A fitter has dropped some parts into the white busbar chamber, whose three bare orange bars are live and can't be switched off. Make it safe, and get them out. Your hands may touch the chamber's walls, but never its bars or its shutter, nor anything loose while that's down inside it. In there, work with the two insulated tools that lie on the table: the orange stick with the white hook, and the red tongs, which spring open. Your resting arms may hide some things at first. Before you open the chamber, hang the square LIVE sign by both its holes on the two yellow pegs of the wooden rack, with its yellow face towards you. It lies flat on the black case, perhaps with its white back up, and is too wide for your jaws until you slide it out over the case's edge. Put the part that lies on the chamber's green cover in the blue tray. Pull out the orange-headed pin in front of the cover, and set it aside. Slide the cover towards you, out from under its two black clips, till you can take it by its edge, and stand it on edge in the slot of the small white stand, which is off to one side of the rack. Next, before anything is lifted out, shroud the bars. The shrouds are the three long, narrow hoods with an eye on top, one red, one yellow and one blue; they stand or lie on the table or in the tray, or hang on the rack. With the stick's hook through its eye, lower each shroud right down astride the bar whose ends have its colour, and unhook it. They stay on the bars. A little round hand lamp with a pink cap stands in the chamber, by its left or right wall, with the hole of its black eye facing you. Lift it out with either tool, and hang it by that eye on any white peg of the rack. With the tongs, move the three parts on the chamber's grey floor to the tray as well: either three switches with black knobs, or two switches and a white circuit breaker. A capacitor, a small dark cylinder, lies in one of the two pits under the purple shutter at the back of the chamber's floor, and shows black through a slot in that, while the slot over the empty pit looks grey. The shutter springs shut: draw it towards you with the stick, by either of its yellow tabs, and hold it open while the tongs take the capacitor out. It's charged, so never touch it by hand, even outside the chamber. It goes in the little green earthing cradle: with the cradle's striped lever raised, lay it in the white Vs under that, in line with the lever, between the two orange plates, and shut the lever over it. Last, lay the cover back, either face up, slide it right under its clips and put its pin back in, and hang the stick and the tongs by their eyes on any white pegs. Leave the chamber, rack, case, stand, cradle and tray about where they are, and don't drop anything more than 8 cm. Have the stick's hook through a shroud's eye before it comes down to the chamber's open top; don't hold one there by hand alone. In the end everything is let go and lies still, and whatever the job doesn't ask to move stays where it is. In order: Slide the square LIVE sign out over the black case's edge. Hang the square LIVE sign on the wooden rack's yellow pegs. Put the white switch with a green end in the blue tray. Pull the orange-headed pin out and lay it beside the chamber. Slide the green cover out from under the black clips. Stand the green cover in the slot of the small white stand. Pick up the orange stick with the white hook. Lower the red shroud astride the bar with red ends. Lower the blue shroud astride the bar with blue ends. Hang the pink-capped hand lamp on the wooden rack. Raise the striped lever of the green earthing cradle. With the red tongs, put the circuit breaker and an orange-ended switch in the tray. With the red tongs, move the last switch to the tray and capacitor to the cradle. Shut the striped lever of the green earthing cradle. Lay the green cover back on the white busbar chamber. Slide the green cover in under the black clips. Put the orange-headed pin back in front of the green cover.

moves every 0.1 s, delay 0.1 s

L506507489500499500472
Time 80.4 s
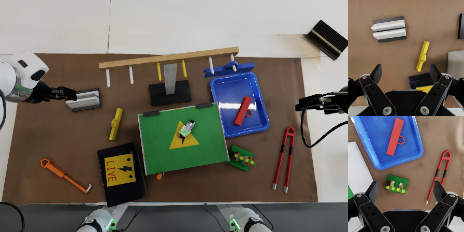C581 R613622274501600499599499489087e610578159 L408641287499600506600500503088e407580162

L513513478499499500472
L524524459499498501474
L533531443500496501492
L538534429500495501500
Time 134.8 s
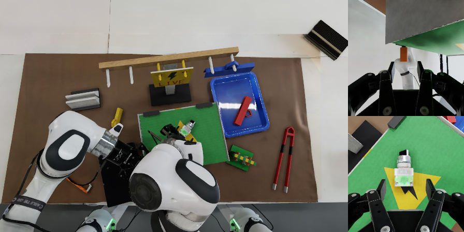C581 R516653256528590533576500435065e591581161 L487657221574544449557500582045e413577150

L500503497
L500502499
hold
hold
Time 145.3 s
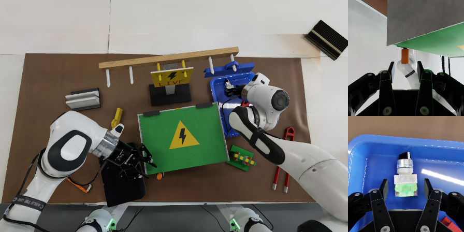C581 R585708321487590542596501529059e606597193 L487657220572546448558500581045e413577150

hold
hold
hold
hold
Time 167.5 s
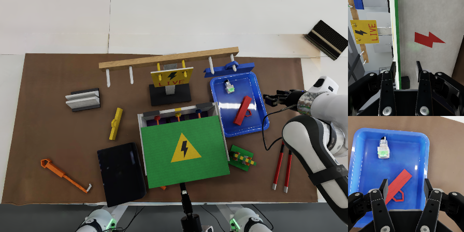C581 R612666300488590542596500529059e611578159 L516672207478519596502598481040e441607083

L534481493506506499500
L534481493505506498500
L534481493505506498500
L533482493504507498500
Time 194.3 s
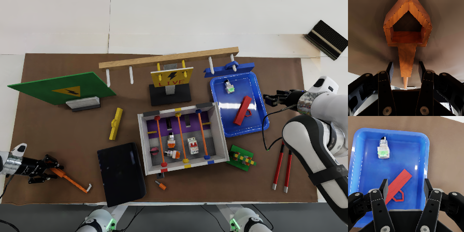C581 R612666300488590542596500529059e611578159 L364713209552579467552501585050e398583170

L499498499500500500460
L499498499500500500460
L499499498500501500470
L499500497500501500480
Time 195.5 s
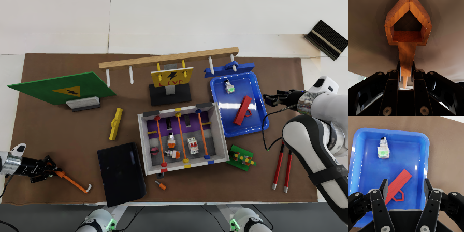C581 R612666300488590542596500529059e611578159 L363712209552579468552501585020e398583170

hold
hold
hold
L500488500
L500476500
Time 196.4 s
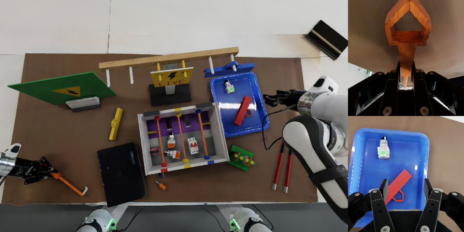C581 R612666300488590542596500529059e611578159 L362705210548581468557499582020e395580160

L513456546523511507490
L514461550525513509490
L516465549525513509490
L516467548525514509490
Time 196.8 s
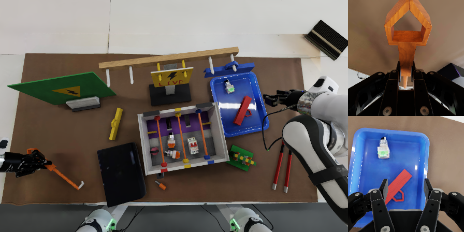C581 R612666300488590542596500529059e611578159 L364691226536592484570484570020e389578139

L516468547525514509490
L516469546525514509490
L518469543525515509490
L520469541525517509490
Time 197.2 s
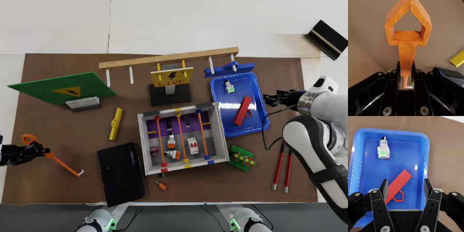C581 R612666300488590542596500529059e611578159 L367681241525597506581476554020e386579128

L525469538524517509490
L529468536524517509490
L535468533524518510490
L538468530524518510490
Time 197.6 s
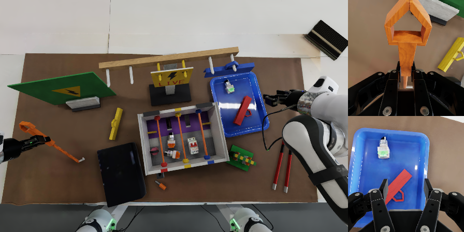C581 R612666300488590542596500529059e611578159 L374671253517595528591474534020e384581121

L543468527524518510490
L546469525524518510490
L548469524524518510490
L548470523524518510490
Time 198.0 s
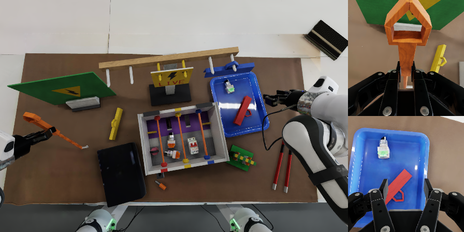C581 R612666300488590542596500529059e611578159 L387661263513586550597479511020e383582116

L547470523523517510490
L546471523523517510490
L542476522521515510490
L537481521518514510490
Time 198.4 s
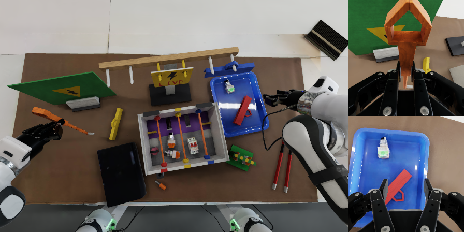C581 R612666300488590542596500529059e611578159 L400651270515573567599487492020e382583114

L527497517513511508490
L519512516510508508490
L509523514505505506490
L502530513501502505490
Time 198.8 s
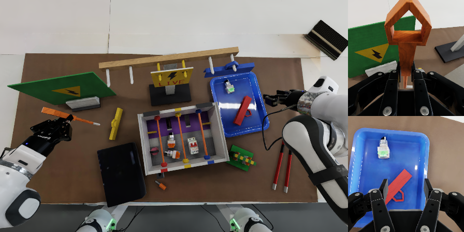C581 R612666300488590542596500529059e611578159 L410647273519561577598495480020e382582116

L497528512499501505490
L495524511498500504490
L494518510498500504490
L494514509498500504490
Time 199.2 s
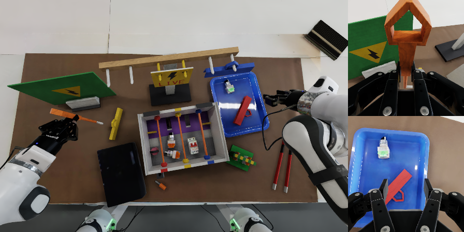C581 R612666300488590542596500529059e611578159 L412652274520560578597497478020e383581120

L494511509498500503490
L494510509498500503490
L494510509498500503490
L495509509498500503490
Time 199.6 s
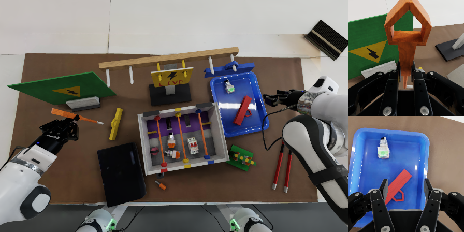C581 R612666300488590542596500529059e611578159 L412653274520560577597497478020e383581122

L495508509499499503490
L496505509
L497502507
L498500505
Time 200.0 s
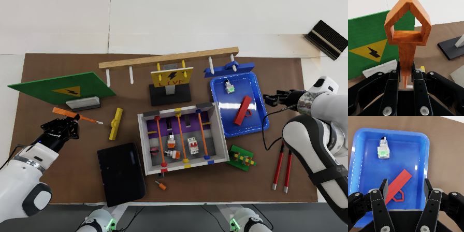C581 R612666300488590542596500529059e611578159 L411655275518561577597499478020e384580123

L499499502
L501498499
L501498498
L501498497
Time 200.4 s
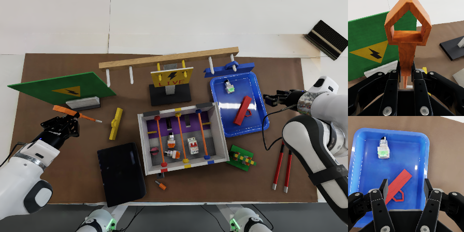C581 R612666300488590542596500529059e611578159 L410655277517561577598500478020e385579125

L500499497
L499499497
L499500497
L500500497
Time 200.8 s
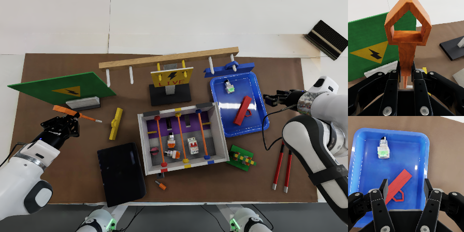C581 R612666300488590542596500529059e611578159 L410655277517561577598500478020e385579125

L501500497
L501500497
L501500497
L501500497
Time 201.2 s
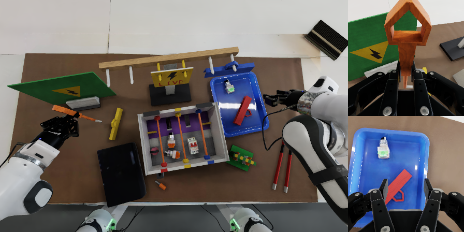C581 R612666300488590542596500529059e611578159 L410655277517561577598500479020e385579125

L501500497
L501499498
L501498498
L500498499
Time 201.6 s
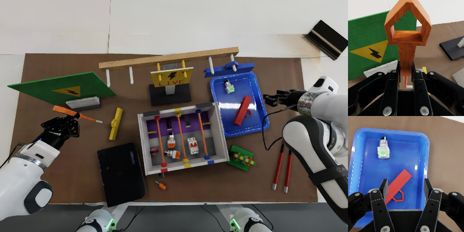C581 R612666300488590542596500529059e611578159 L410655276517562577598500479020e385579125

hold
hold
hold
hold
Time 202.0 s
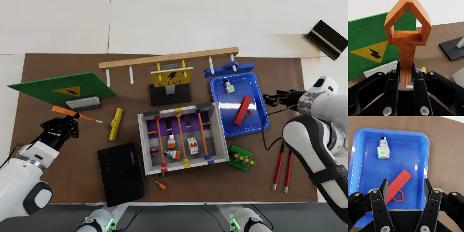C581 R612666300488590542596500529059e611578159 L410655276518561577598499478020e385580124

hold
L503501500501500504490
L505502501503499508490
L509503501504499512490
L510506503505498514490
L512512504504499516490
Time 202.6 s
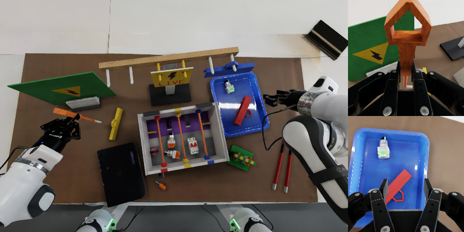C581 R612666300488590542596500529059e611578159 L413652274512559580597508479020e394578122

L513516505503499516490
L515517505502500516490
L517516504502500515490
L520514502503500514490
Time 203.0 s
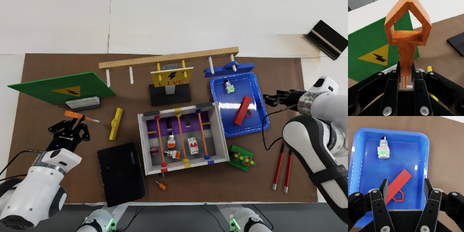C581 R612666300488590542596500529059e611578159 L417655274501557582594527480020e413578123

L522512500503500514490
L522510497503500514490
L520506495504500513490
L517502494504499512490
